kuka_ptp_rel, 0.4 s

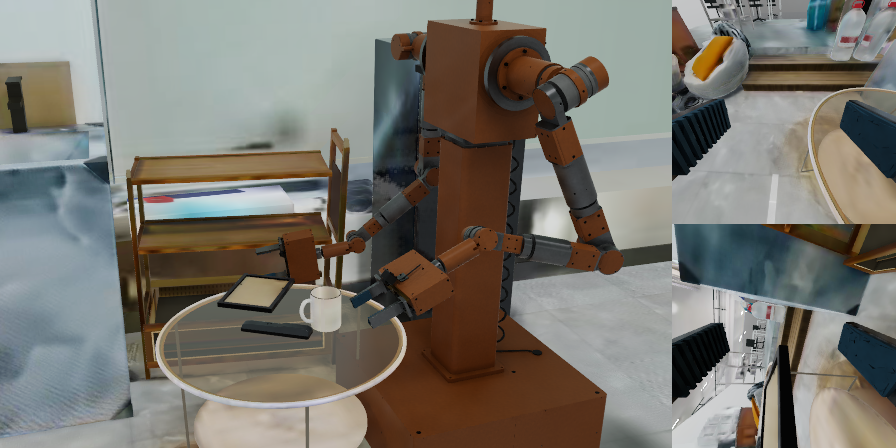R joints 89 -89 -82 -52 5 -30 76, 469 -382 23, 97 -19 -15, -18 -18 -97, 88. L joints -64 -88 103 -129 21 39 -17, 457 395 233, 92 1 -40, 0 -100 -3, 88. Camera 987 1677 921, -32 -88 -34, -94 34 0

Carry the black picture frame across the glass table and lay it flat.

R: PTP_REL {A1 1.52, A2 -0.39, A3 -2.14, A4 11.01, A5 -2.23, A6 -14.87, A7 8.77}
